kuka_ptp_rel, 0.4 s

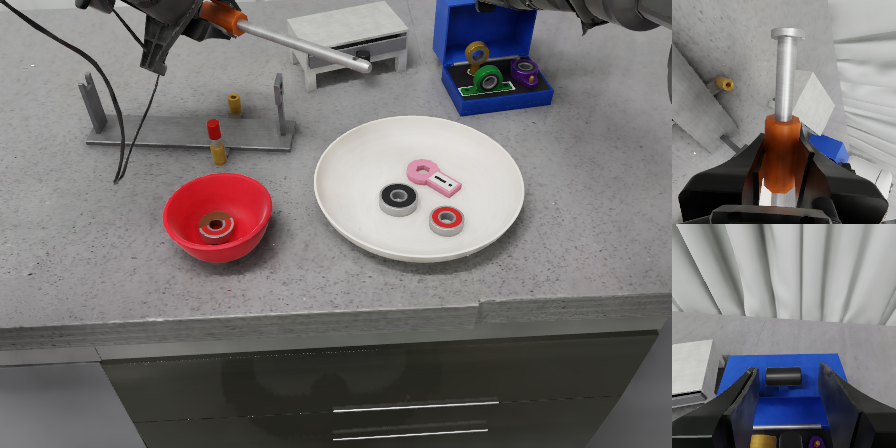R joints 0 115 -92 53 9 -55, 602 -257 130, 90 12 -42, 14 -99 0, 50. L joints -18 111 -106 -21 46 -62, 501 69 149, 56 -43 -70, 56 -42 71, 24. Camera -133 -34 480, 69 -1 -72, -4 -100 -2

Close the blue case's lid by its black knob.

R: PTP_REL {A1 0.14, A2 -0.08, A3 0.11, A4 -1.32, A5 -0.29, A6 1.67}
R: GRIP(34.7)
L: GRIP(0.0)
